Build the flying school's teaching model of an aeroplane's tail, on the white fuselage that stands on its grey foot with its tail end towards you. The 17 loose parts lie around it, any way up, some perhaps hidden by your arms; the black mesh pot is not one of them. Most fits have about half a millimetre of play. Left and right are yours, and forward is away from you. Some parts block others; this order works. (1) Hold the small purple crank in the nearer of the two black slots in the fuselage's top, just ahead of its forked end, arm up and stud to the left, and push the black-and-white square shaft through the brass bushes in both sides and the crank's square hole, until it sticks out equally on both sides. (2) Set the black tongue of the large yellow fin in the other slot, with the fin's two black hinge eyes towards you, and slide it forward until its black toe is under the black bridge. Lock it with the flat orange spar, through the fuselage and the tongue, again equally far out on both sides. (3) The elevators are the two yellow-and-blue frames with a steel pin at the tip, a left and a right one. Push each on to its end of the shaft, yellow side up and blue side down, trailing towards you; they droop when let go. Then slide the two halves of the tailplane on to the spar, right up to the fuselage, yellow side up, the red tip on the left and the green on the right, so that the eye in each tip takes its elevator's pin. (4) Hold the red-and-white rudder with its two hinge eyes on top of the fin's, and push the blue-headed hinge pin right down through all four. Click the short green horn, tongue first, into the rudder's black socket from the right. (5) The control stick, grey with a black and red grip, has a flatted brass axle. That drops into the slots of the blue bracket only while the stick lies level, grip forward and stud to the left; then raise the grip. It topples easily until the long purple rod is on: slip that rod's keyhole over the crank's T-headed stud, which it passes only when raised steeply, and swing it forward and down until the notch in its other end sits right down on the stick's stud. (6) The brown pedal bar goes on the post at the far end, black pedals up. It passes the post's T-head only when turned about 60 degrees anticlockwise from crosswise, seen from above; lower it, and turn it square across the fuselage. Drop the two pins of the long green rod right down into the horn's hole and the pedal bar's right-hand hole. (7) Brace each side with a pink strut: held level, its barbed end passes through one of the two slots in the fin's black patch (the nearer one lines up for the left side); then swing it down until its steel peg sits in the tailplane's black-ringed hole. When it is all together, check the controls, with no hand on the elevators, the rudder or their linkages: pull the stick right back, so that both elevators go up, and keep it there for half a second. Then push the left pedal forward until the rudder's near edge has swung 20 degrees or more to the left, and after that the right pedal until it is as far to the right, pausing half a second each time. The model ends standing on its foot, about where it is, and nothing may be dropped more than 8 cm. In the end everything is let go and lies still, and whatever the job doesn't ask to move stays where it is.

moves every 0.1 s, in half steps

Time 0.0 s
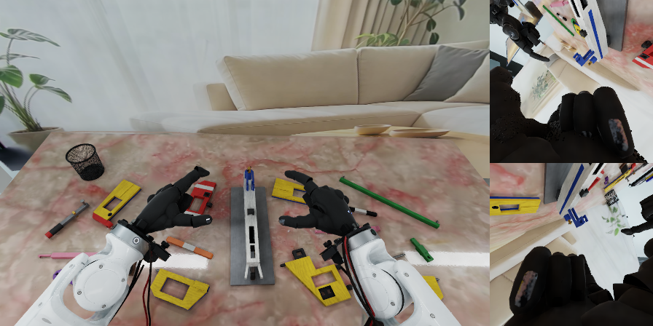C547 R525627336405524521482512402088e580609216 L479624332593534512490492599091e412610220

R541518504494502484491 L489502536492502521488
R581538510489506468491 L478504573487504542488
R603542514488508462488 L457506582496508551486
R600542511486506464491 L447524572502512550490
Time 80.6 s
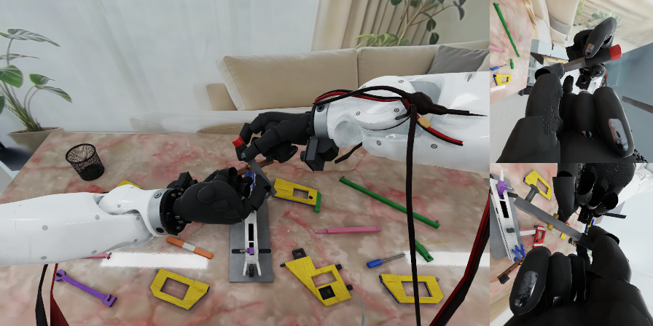C547 R498585334409505459527433431013e600529274 L504595326569518570558428461017e394567274

R501504498 L486490488
L490490490
L488492489
L487492491
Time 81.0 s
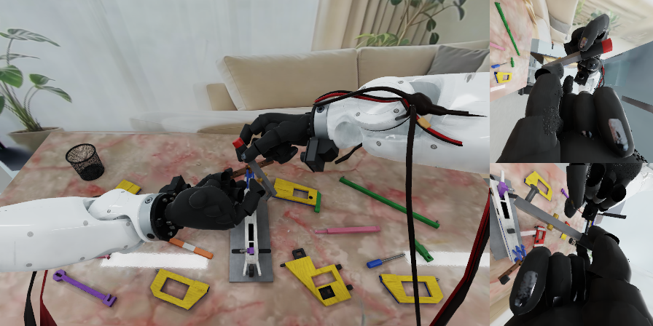C547 R498585334409505459527433431013e600529274 L502595323569518570558428461017e391566272

L489492492
L490492493
L491492491
L491492491
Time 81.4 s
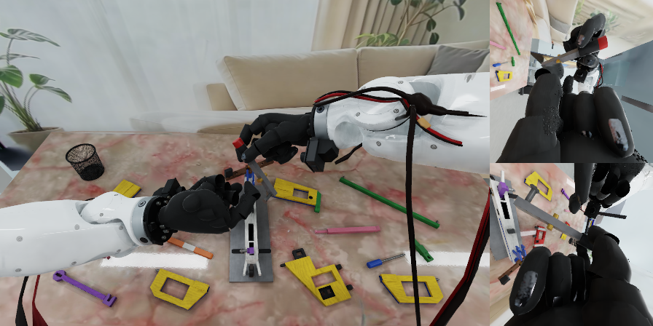C547 R498585334409505459527433431013e600529274 L500594321569518570558428462017e389565270

L493492495
L497494500
L500494500
L502494501
L500494503
L500494503
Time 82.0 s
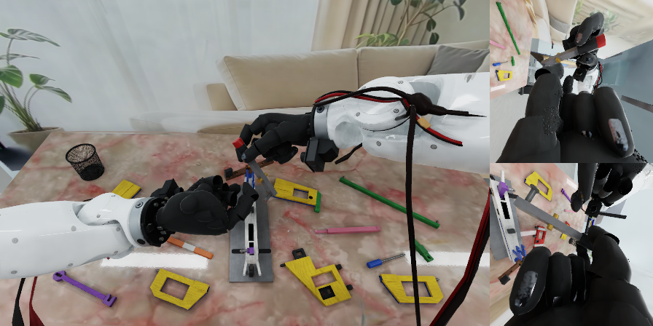C547 R498585334409505459527433431013e600529275 L499594321569518570558428461017e388564270

L500496503
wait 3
R502516526485518494490 L484526526495498521500
R504530549470534491490 L468556549490496542500
R503540558469538488490 L456566562489494551500
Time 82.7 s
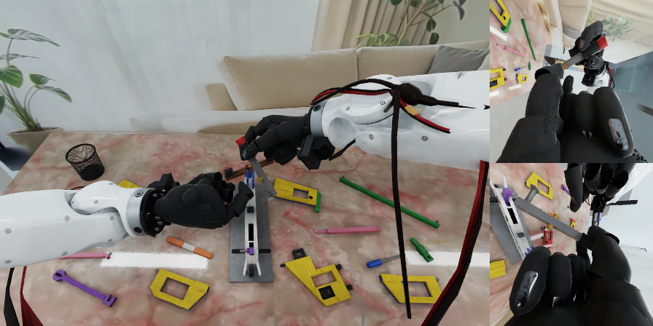C547 R499590340404505474513422438013e598529277 L496601327563534570571439466017e388561270

R502546560472540485490 L457566561489494551500
R499552560475542480490 L458564563490494549500
R496556561477542477490 L461564563490494549500
R495560563480540476490 L462564561489494551500
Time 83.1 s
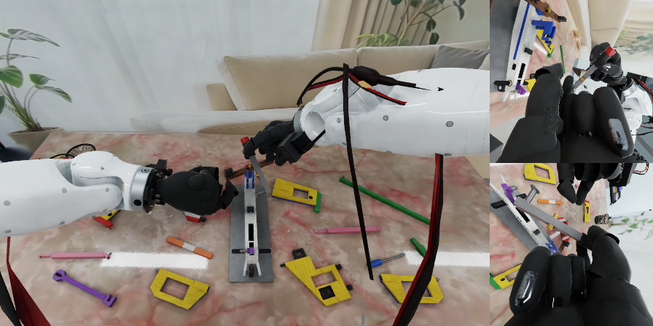C547 R500602353402518503483412455013e589531284 L487615339543560568590465473017e390556274

R497564564481540475490 L462564561489494551500
R498570569486540471490 L462564561489494551500e538492536
R498572572490540469490 L462566561489494551500e547496541
R501574572496540468490 L481536538493496527500
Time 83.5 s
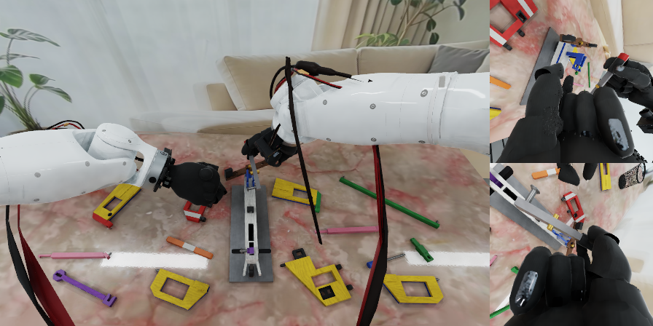C547 R501616367413540530452416474013e573536293 L481627350517576563598496479017e397553281

R501574572500538466490 L495510514500500507500
R494560543509520467490 L496504499
R487544515517502468490 L497504498
R491524499511498481490 L498504499
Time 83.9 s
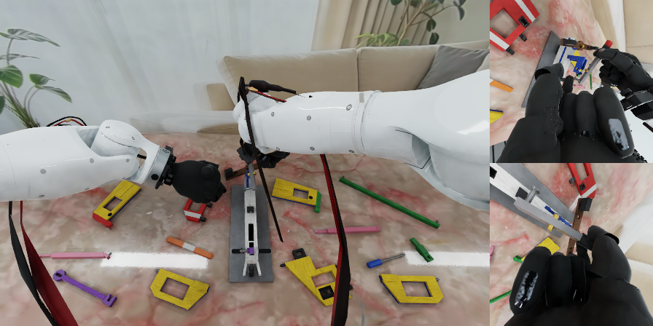C547 R501627375428555543432431476013e558543297 L480628351516576563598497479017e398553282

R493508495e484494501 L498504499
R499498502e493490500
R498496503
R498496503
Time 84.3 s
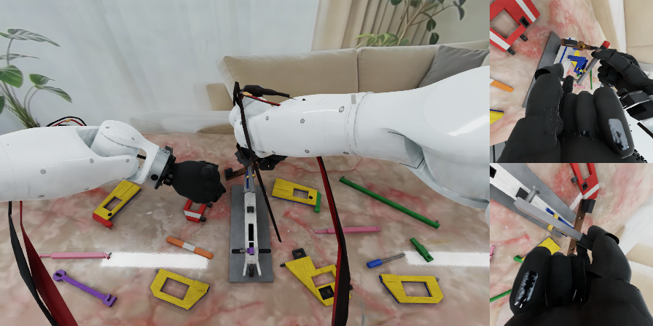C547 R500628375429556543431432475013e556543297 L480628351516576563598497479017e398553282

R499496502
R499496502
hold
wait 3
R497502498497498505490
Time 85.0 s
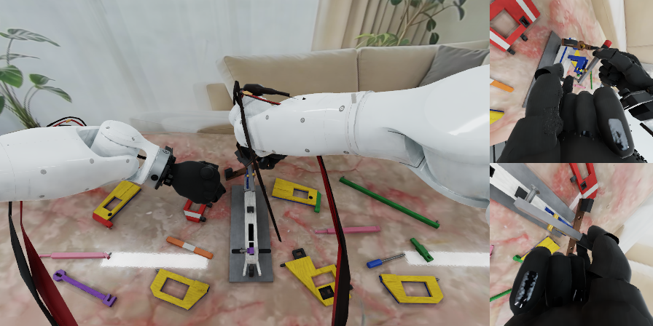C547 R500628375429556543432431475012e556543297 L480628351516576563598497479017e398553282

R493504495494498508490
R498506499497500505490
R500508500
R500510500
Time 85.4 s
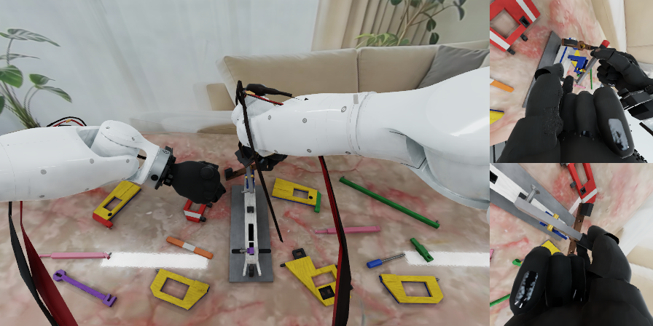C547 R499629374427554541434429476012e557543297 L480628351516576563598497479017e398553282

R500508500
R500506500
R498504499e490492500
R497504500e487490501
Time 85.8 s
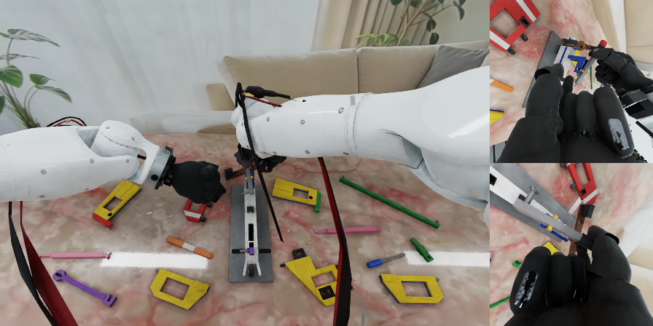C547 R499630374427554541434429476012e556543297 L480628351516576563598497479017e398553282

R498500503
R500498503499500512490
R504498501500500524491
R510498500500500527491
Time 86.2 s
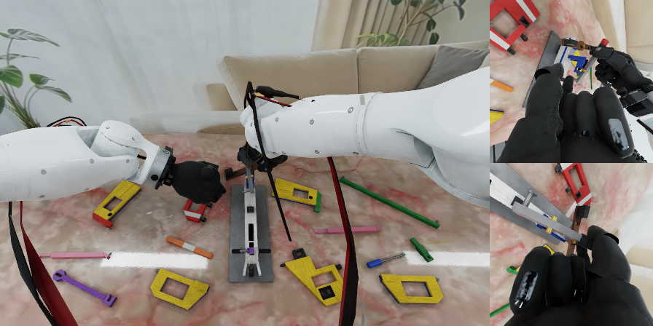C547 R499629375421546541442422476012e559543297 L480628351516576563598497479017e398553282

R508502496499500526491
R507504497498500528491
R508504499498500528491
R510504497499500526491
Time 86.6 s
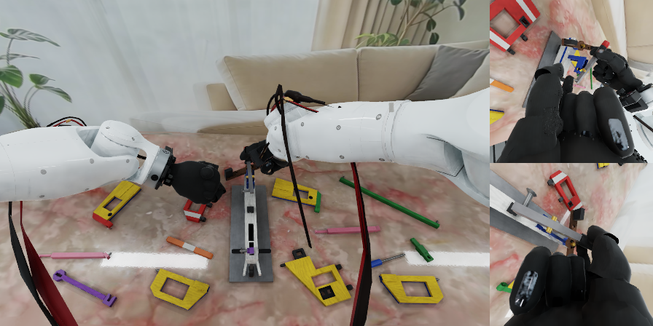C547 R500628375413529541459412476012e567544295 L480628351516576563598497479017e398553282

R510504497499500526491
R508508496497500515491
R507508497
R503508500493496500491
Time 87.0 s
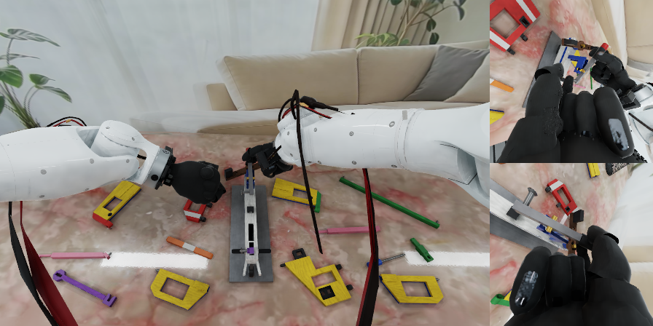C547 R501629374411522539468408477012e570546295 L480628351516576563598497479017e398553282

R503510502487492498491
R505514506482496497491
R507518507481500496491
R507518505480502498491
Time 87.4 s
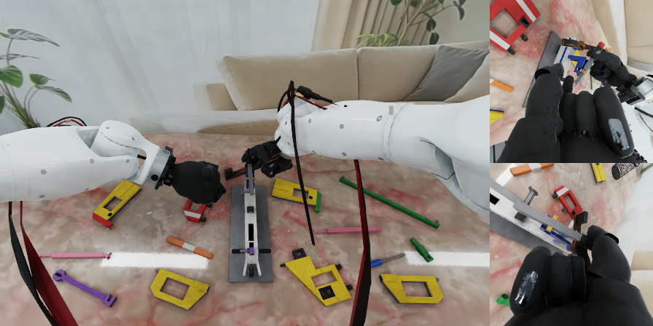C547 R500631374410527533468406488012e565548296 L480628351516576563598497479017e398553282

R507518505481502499491
R507518505481500499491
R507518505482500497491
R507512505490502498491
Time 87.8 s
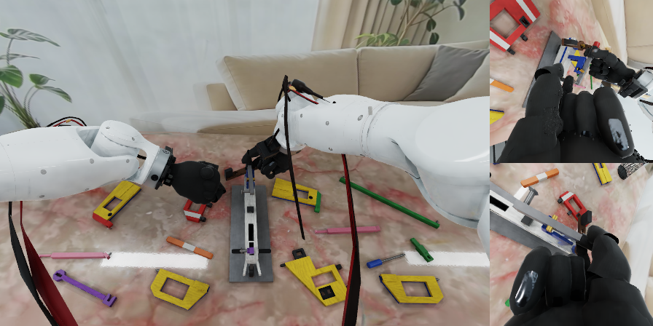C547 R500633374409531529468405500012e559551297 L480628351516576563598497479017e398553282

R508508503
R506508499
R506506499
R506506499
R506506499
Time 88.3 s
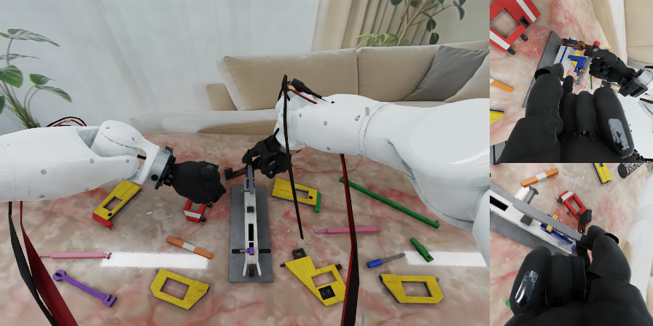C547 R501634375410531529467405501012e558551297 L480628351516576563598497479017e398553282

R506506499
R503504500
hold
hold
